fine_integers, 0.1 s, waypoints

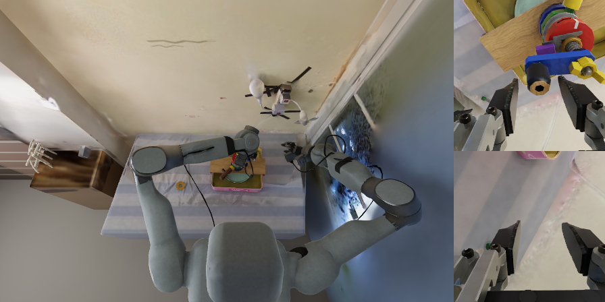R 592 -280 170, 55 33 -77, 61 47 64, 43. L 493 -67 278, 26 -12 -96, 44 90 1, 38. Camera 36 25 1293, 43 1 -90, 0 -100 -1
59165,-28002,16980,12002,23705,8150,4318,49324,-6656,27798,6461,27800,-838,3817

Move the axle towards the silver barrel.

60176,-30998,12980,7355,24803,5999,4360,49124,-6656,28598,6496,27690,-817,3838
